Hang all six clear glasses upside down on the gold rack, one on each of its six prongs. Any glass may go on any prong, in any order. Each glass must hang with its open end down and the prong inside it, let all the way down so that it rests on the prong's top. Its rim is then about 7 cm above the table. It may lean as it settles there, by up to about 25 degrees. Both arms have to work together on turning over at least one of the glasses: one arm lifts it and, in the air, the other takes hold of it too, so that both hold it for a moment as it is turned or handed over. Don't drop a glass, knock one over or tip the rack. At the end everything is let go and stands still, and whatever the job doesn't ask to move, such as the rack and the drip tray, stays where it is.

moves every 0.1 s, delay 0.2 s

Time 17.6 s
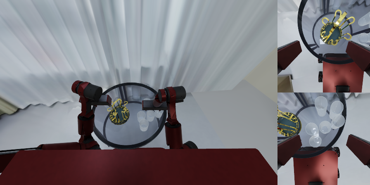C548 R522648342500594535600501499092e545636269 L434640346500594534600500500091e429639284 E500548

B518492505
B518492505
B517492505
B517491505
B517491505
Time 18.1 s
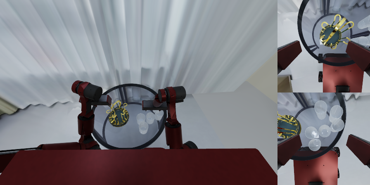C548 R525649343499594535600501500092e549637270 L437641347499594534600500501091e432640285 E500548

B517491505
B518491505
B518492505
B518492505
B517492505
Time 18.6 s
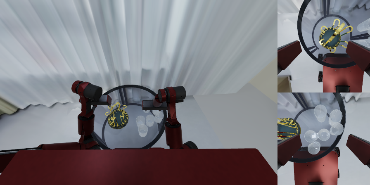C548 R524648342500594535600501499092e546637268 L436641347500594534600500499091e430640285 E500548

B513493504
B508495503
hold
hold
hold
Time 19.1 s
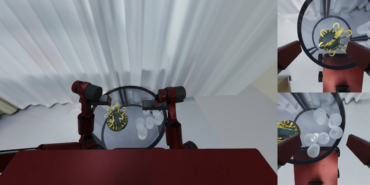C549 R525651341499594535600501500092e548639268 L437643345499594534600500501091e432642283 E500548

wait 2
R496507495499500500500
R492515490
R483533478497500500500
R475547468496500500500
R471553463495499500500
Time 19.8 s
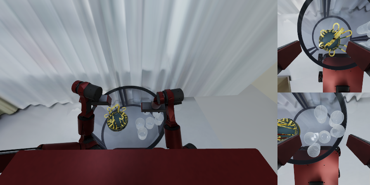C549 R521658336500594533600500500092e548641261 L437643345499594534600500500091e432642283 E500548

R471554462495499500500
R477544469496499499500
R482534476497499499500
R491517488
R498505496
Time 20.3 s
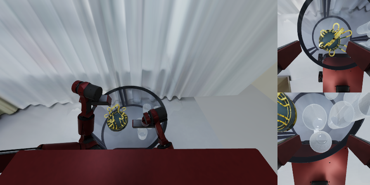C549 R508682320500596526600500501092e547646244 L437643345499594534600500500091e432642283 E500548

hold
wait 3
R500505500
R501510500
R501518500
R500526500
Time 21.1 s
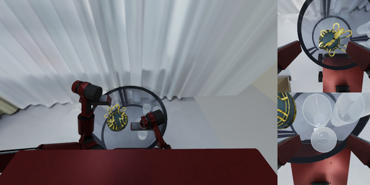C549 R507685319500597526600500501092e548647241 L437643345499594534600500500091e432642283 E500548

R500529499
R500528499
R500520500
R501513500
R500505500500501501468
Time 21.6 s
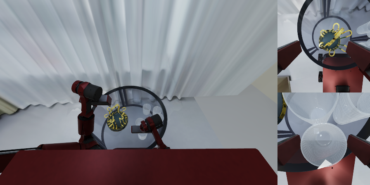C549 R508699319500597526600499501092e551649239 L437643345499594534600500500091e432642283 E500548

R500501500500501500468
R500500500500500500483
R500500500500500500483
R500500500500500500482
hold
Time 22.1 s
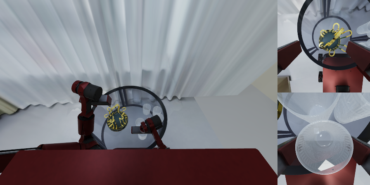C549 R507700319500597526600500500078e551648239 L437643345499594534600500500091e432642283 E500548

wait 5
R500487500
R500474500
R500457501 L501500500
R500444501
R498447507501500508490 L507498502499501492500
R497456512500500514490 L513497505497502486500
R498462523500500524490 L525495509496504476500
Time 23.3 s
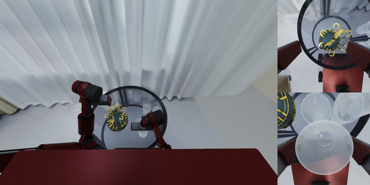C549 R507679319495597526600505501078e548646243 L438643344503594533600496500091e434640283 E500548

R496465533500500533490 L534494512495506467500
R499465538500501537490 L540492514494507463500
R498462540500501538490 L542490515493507462500
R498461541500501538490 L543489515493506462500
R497460541501500539490 L542489515493506462500
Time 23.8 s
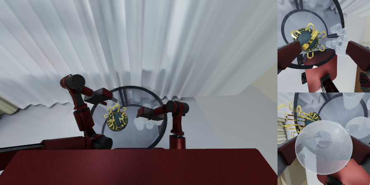C549 R506659336443578525581559500078e548644252 L455640351559578520581441494091e442634285 E500548

R499462540500500538490 L540490514494506461500
R498461539500500538490 L539489514494506462500
R498463536500501536490 L535490513494506465500
R499467532500501533490 L530491512494505468500
R500478521500500522490 L519494508496504478500
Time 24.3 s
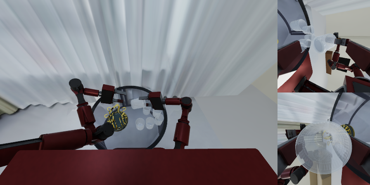C548 R504633357406522526523597500078e549634264 L477629358597523504523403497091e444623288 E500548

R500487511500500512490 L509496505498502488500
R500494504500500505490 L504498503499501495500
R500498501
hold
hold
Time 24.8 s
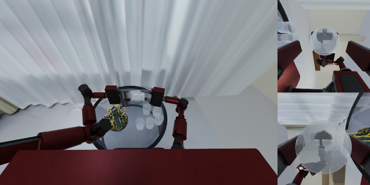C548 R504627363404501526501600500078e550632269 L483627360600501499501400501091e441622290 E500548

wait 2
L505499499
L511499498
L517499499
L520500499500499500500
L517500499
L513500499
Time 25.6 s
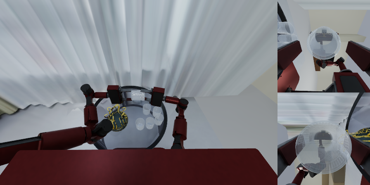C548 R504627363404501526501600500078e550632269 L489627360600500500500400501091e444622289 E500548

L507500500500500500464
L502500500500500500464
L500500500500500500485
L500500500500500500485
L500500500500500500485
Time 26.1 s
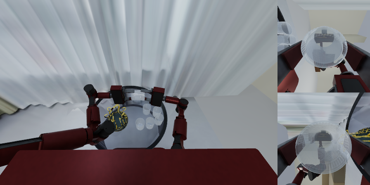C548 R504627363404501526501600500078e550632269 L492627360600500500500400501071e447621288 E500548

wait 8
R500499500500500500514
R500499500500500501514
R500500500500500500505
hold
hold
hold
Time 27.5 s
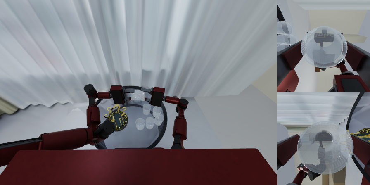C548 R504627363404500526500600500092e551632270 L492627360600501500501400501071e447621288 E500548

R506499500
R513499500
R521500500 L497500499499500501490
R527501500 L494500498
R521505498503497496500 L479502493495496507490
R515509496505494493500 L465504489491492514490
R503518491510490485500 L452506484488488520490
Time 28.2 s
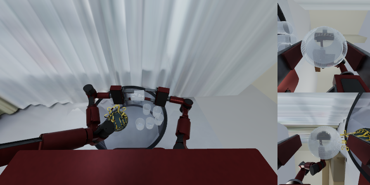C548 R514628363403502525503600502092e556633272 L488627359600506503506400505071e447622287 E500548

R494526487515486479500 L442507481485486525490
R490533483517482475500 L437507479485485526490
R490538481518481472500 L435508479484485527490
R490539481519481472500 L434507479484485527490
R490539481519481472500 L434506480484484527490
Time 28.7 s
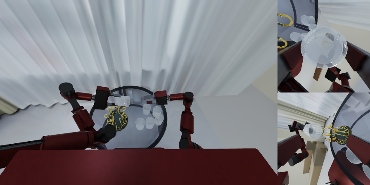C548 R511642355407536503535587534092e565635278 L457632349584551518542417538071e446623286 E500548

R489539481519481472500 L436506480484484527490
R489538481519480472500 L436506480484485527490
R490537482519481473500 L448509484486487523490
R490538483520481472500 L459511488488489520490
R491535484518482474500 L478515493493494512490
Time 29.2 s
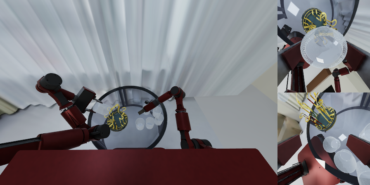C548 R505663344439579495550543575092e567637278 L424635338544588515558459570071e435626291 E500548

R491530485517483475500 L493519497497497505490
R494521489513487481500 L501518499
R496513494509491488500 L503515501
R498507497505496494500 L502509501
R499502499 L501503500
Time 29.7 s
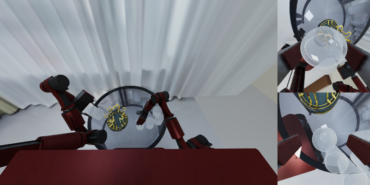C548 R501677338474596507535502593092e564638276 L419644337533594512557470577071e431630288 E500548

hold
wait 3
R500503498500499499500 L501502501
R501505497 L503505502501501501490
R501510498 L506510503
R502515499 L508514503
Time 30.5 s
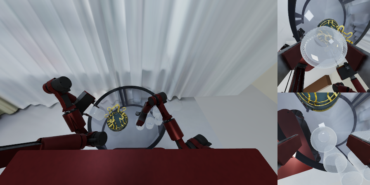C548 R501678337476597509534500594092e564638275 L420646337533594512557470576071e432632286 E500548

R502517500 L508514503
R500518500 L508514502501500499490
R500518499 L508514502500500500490
R500519499 L508514502
R500517499 L508514502498499505490
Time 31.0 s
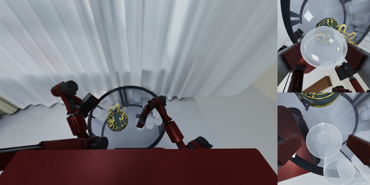C548 R501687337476597509534500594092e566640272 L424654339533594512558470576071e434634281 E500548

R500515499 L509514502496498508490
R500510500 L510517503496499509490
R500504500 L509518503496499510490
R500502499500500500468 L508519502496499511490
R500501499500500500468 L506520502496499511490
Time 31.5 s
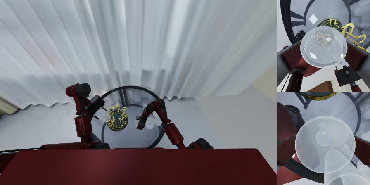C548 R501694337476597509534500594092e566641271 L429662341519598507559483579071e436636277 E500548

R499499500500500500483 L504518501496500510490
R500499500500500500483 L502516500496500510490
R500500500500500500482 L500513500498500507490
L498510500499500504490
L498506499
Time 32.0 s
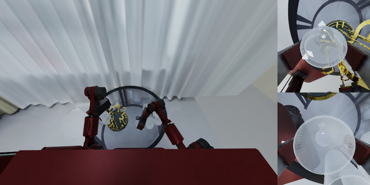C548 R501694337476597509534500594078e566641271 L431671341501600501561499579071e438637274 E500548

L499503500
hold
hold
hold
hold
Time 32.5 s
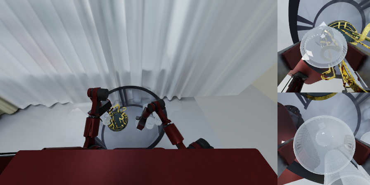C548 R501694337476597509534500594078e566641271 L431673341500600500561500579071e437637273 E500548

R500487500 L500499500500500500514
R500475500 L500499500500500500510
R500457501 L500487500
R500444501 L500475500
R499451503497503504490 L500458501
R499458505495505508490 L500445501
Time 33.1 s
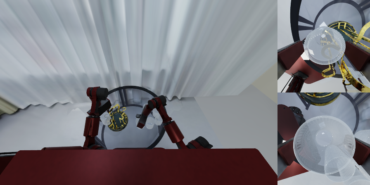C548 R502679336476597508534500594078e565639274 L430668341500600500560500580081e438635276 E500548

R500467510490510515490 L507450504504502495500
R500473514486514520490 L514460506508504490500
R501473516483517524490 L526474511513508481509
R502468518481519527490 L536482515517511474509
R503467520481520528490 L542484516519511471500
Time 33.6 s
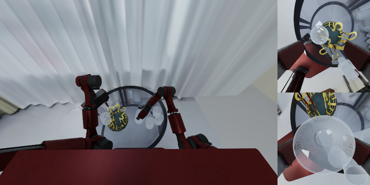C548 R501661342448586497548532582078e563635279 L436646344516598511564481574088e443629283 E500548

R502467520481520528490 L545483517520511469500
R502467520481519528490 L546482517520512469500
R502466521481519529490 L546481517520512469500
R502466520481519528490 L545482516520512469500
R502467519481519527490 L544482516520512469500
